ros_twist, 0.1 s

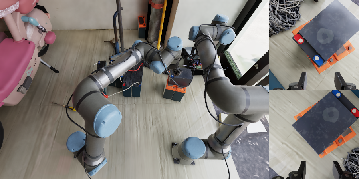R 561 -410 326, -17 18 -97, 72 69 0, 48. L 458 -236 323, 21 -22 -95, -72 -69 -1, 49. Camera -184 -2 1075, 55 2 -84, 5 -100 1

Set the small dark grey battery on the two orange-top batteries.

right_twist: {linear: {x: -0.001, y: -0.001, z: 0.021}, angular: {x: 0.00, y: 0.00, z: 0.00}}
right_gripper: {position: 0.048}
left_twist: {linear: {x: 0.002, y: 0.000, z: 0.019}, angular: {x: 0.02, y: 0.02, z: 0.01}}
left_gripper: {position: 0.048}
